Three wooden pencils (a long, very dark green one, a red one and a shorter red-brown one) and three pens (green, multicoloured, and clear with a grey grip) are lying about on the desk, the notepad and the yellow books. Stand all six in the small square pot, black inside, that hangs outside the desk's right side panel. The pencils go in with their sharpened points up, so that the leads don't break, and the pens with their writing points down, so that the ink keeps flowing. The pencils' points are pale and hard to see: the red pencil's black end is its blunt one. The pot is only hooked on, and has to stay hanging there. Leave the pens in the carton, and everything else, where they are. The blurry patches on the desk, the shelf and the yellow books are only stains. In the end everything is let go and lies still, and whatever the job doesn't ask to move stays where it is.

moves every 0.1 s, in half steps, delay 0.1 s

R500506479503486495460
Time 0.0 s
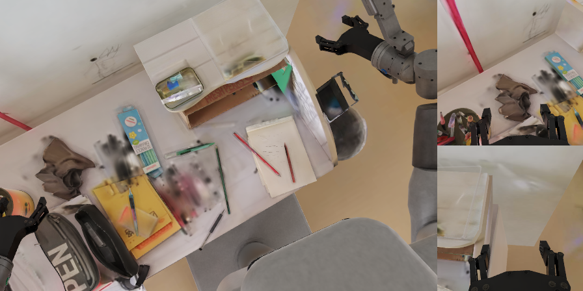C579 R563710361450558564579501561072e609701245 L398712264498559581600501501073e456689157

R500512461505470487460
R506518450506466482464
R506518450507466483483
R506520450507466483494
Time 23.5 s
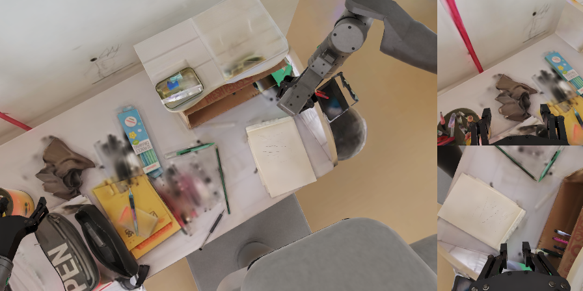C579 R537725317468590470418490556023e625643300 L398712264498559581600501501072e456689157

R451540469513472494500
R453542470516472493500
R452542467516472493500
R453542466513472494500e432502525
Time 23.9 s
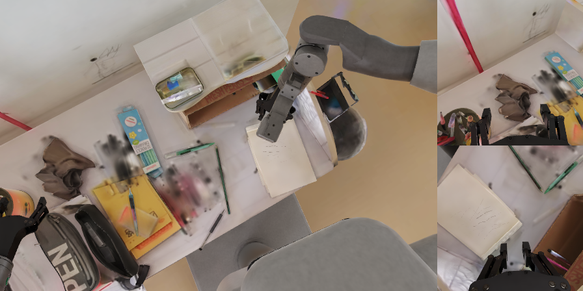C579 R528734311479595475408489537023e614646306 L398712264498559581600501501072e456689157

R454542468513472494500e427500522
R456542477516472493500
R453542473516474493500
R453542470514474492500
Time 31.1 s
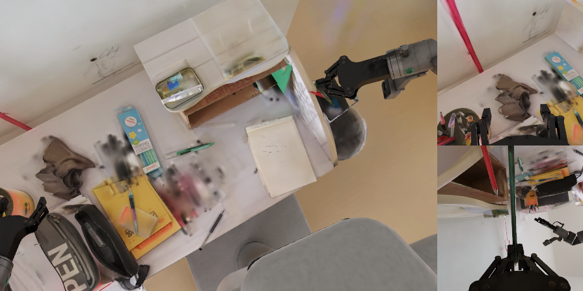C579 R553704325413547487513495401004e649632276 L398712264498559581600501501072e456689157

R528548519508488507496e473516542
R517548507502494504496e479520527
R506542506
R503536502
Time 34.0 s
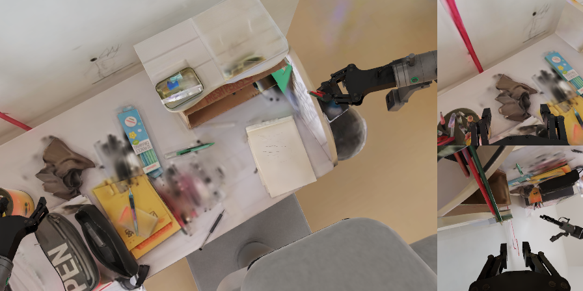C579 R556711322411545491501483402023e650633274 L398712264498559581600501501072e456689157

R450500459475526495500
R451514457475526495500
R452524456475526495500
R450530455472526496500
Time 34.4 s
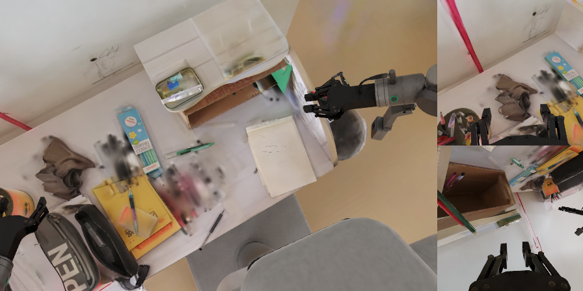C579 R546712316412548503479467408023e652633270 L398712264498559581600501501072e456689157

R447532455474526494500
R447534455474524494500
R447534455474524494500
R446534462474524494500
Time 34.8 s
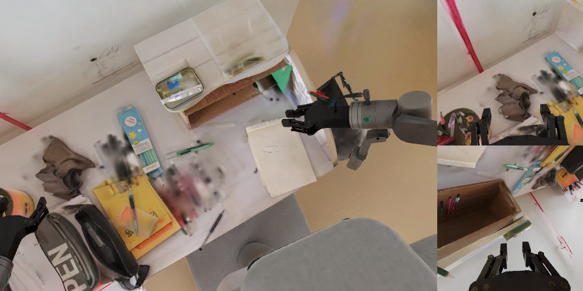C579 R536718309416552512459452423023e650634276 L398712264498559581600501501072e456689157

R443534462474524494500
R441534466474524494500e458534552
R439532465475522495500e455544550
R439532469474524497500
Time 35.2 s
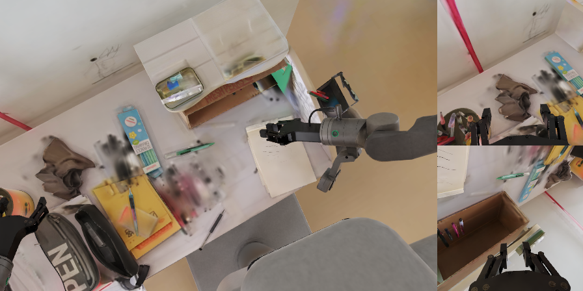C579 R525725304422559518442442443023e641638287 L398712264498559581600501501072e456689157

R438534471474524494500
R437532477475524495500
R435530481477526496500
R437530484475526495500
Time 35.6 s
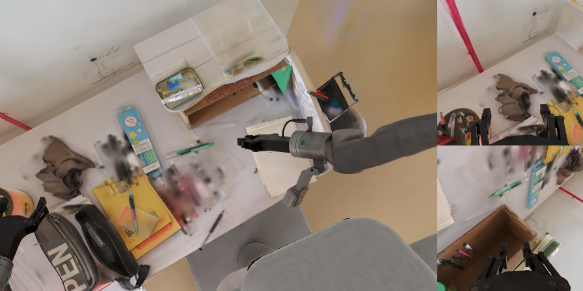C579 R513732300428566522431436468023e628647297 L398712264498559581600501501072e456689157

R435528485475524495500
R433528491477526496500
R433530491477526496500e428560509
R435530492475526495500e430560501
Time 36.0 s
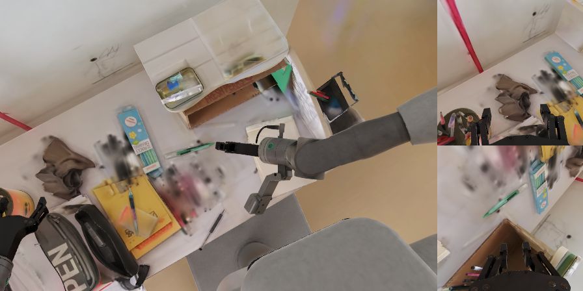C579 R500739298436573523424436494023e613657303 L398712264498559581600501501072e456689157

R434530494475528495500
R435528497475528495500
R435528497475528495500
R440526500475528495500
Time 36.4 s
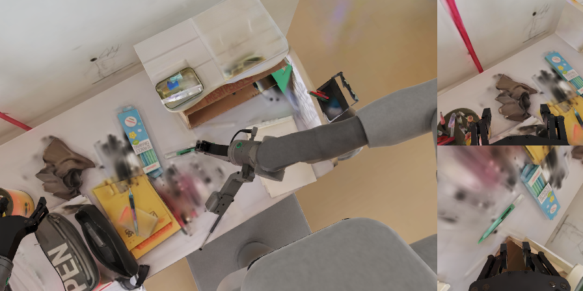C579 R488745297444581521422441522023e599667303 L398712264498559581600501501072e456689157

R443524499475528495500
R451522501475530495500
R456522500475528495500
R465520500475528495500
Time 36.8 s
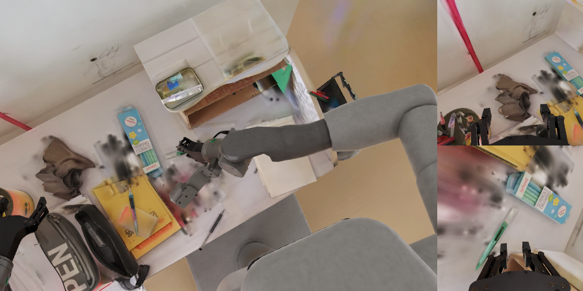C579 R477750296452586516427451548023e586674300 L398712264498559581600501501072e456689157

R468518502476530493500
R474516501476530493500
R477514500475528495500
R483514502475528495500
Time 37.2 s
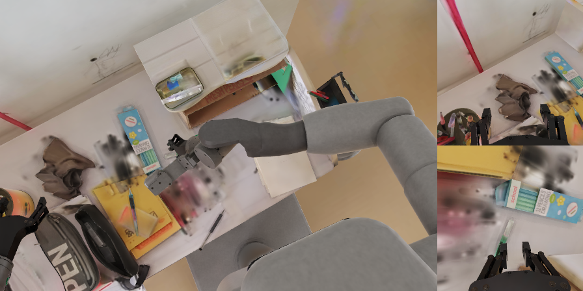C579 R472754296459591509438465570023e577678296 L398712264498559581600501501072e456689157

R486512501475530495500
R487510499475528495500
R488510500476526493500
R492510502480524495500
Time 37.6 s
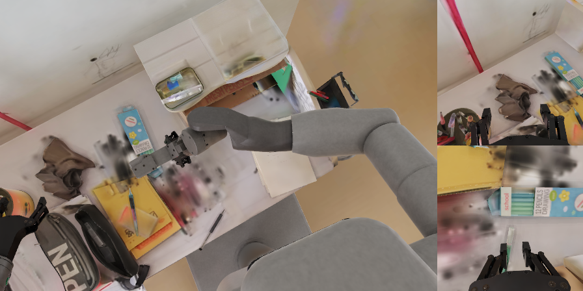C579 R469756296464593501453481586023e572681292 L398712264498559581600501501072e456689157

R493508500481520496500
R494510499483518497500
R493508500484518495500
R496510500488516497500
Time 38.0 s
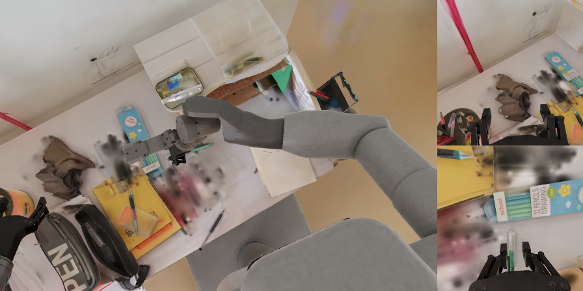C579 R468758296467594493465495594023e568682290 L398712264498559581600501501072e456689157

R496508500492510498500
R498506499497506498500
hold
hold
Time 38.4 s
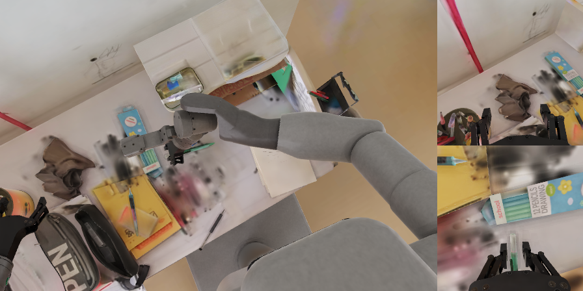C579 R467759296468594491471500596023e566683288 L398712264498559581600501501072e456689157

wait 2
R498508499499500502493
R499516497499500502493
R499520497498500499495
R499516497
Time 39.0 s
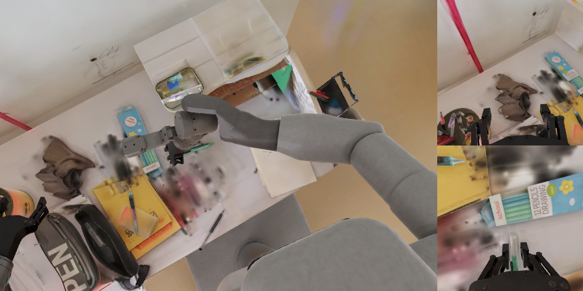C579 R467761296467594490472500596017e566683288 L398712264498559581600501501072e456689157

R500514500
R500516500
R501516498
R501516498
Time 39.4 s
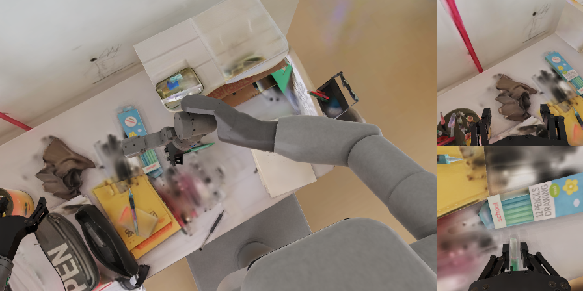C579 R467764296467594490472501596016e565684287 L398712264498559581600501501072e456689157

R503510499
R502504501
R500502500
hold
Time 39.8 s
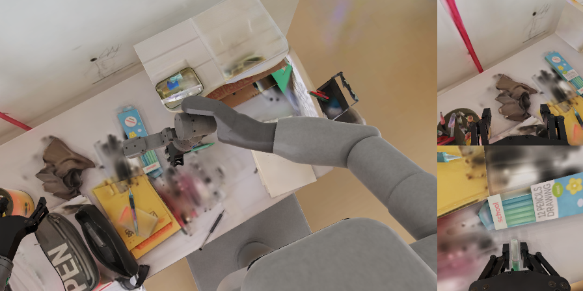C579 R467765296468594490472501596016e564684286 L398712264498559581600501501072e456689157

R500502500502500501483
R502502501502500501483
R503502499500500500493
R502502501500500500494
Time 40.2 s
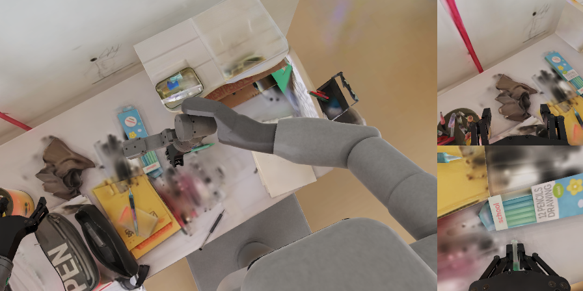C579 R467765295467594490472500596007e565684286 L398712264498559581600501501072e456689157

R502502501500500500494
hold
R502484501
R502468501
R516452500502502508493
R535448500504504514493
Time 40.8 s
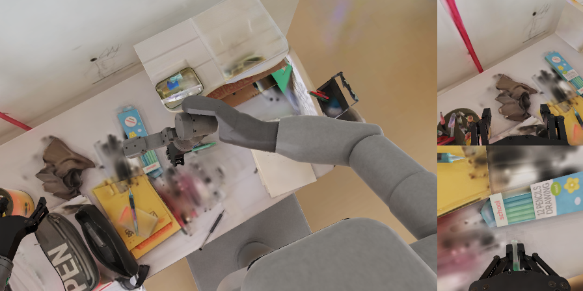C579 R468761295467594491472500596007e568684287 L398712264498559581600501501072e456689157

R552458498504506516493
R554460494505506519493
R560462493504508521493
R560462493504508521493
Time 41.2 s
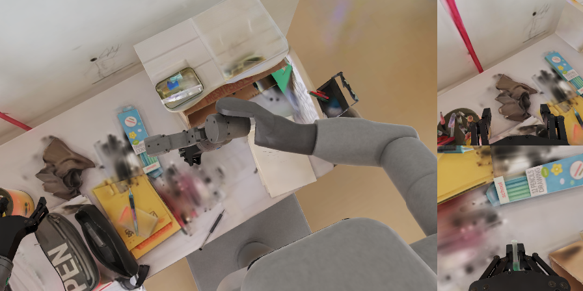C579 R478753296455589496477493597007e586688286 L398712264498559581600501501072e456689157

R560464493502508520493
R560462496504508521493
R561462498505508519493
R562464497505508519493
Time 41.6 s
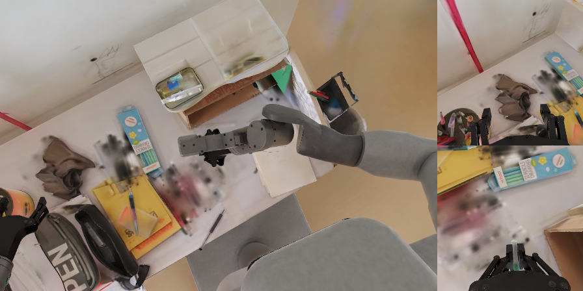C579 R490745295443582502484486598007e607690279 L398712264498559581600501501072e456689157

R560462500505508519493
R563464502503508518493
R561464506505508519493
R563464507505508519493
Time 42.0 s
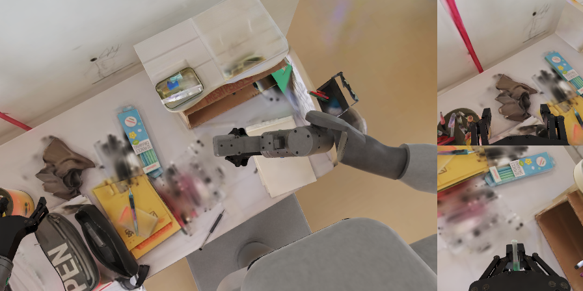C579 R502737296432572508491481598007e625685270 L398712264498559581600501501072e456689157

R563464507503508518493
R561464510505508519493
R560464512506508517493e565442457
R562466513504508516493e559436462
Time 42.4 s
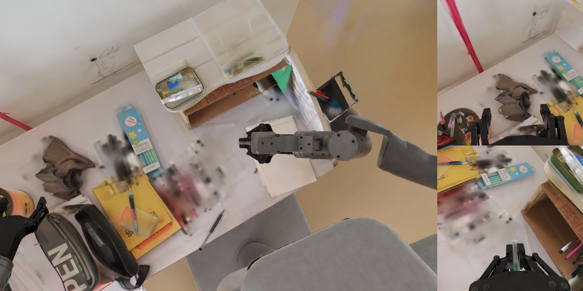C579 R514729298422561515500476597007e641675262 L398712264498559581600501501072e456689157

R560464516503508518493
R561468519504508516493
R560466521506508517493
R560466521506508517493
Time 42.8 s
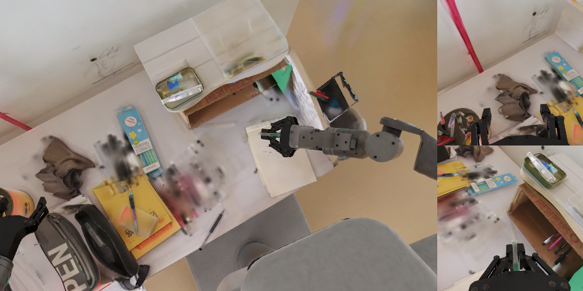C579 R526720302415548521509473596007e651660258 L398712264498559581600501501072e456689157

R560470524504508516493
R558474524503506515493
R557476529504506516493e501422533
R556476530504508516493e501446514
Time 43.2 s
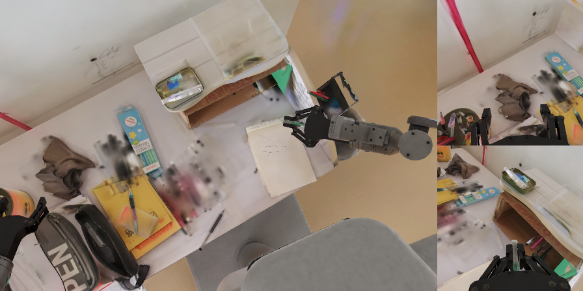C579 R537712308410534528519472594007e655643261 L398712264498559581600501501072e456689157

R558482531504508516493
R557486533503508518493
R560494544504512521493
R557500549507512520493
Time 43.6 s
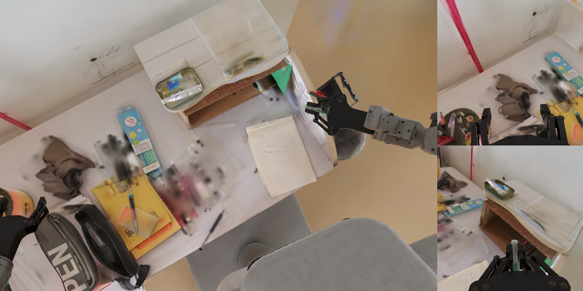C579 R548707315408519534528472592007e656639259 L398712264498559581600501501072e456689157

R553516547506508517493
R548520549507508520493e497592450
R539530544505510519493e487604446
R531538539505510515493
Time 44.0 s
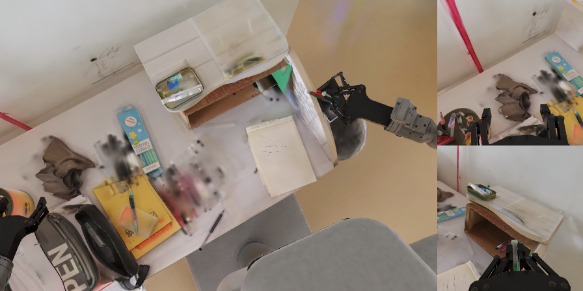C579 R559711323408506539536473589007e655650256 L398712264498559581600501501072e456689157

R518540524504506509493
R508540514
R505538507
R501532505
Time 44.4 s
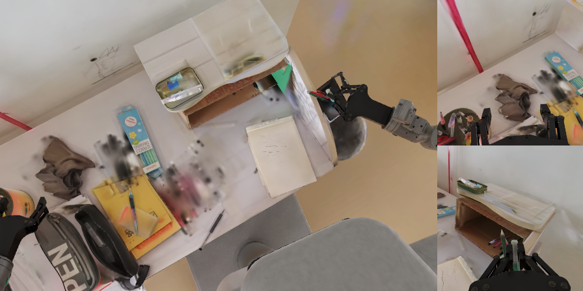C579 R562720327409500542540473588007e651664251 L398712264498559581600501501072e456689157

R500526504e481538484
R499520502e482534483
R501514505
R501510505
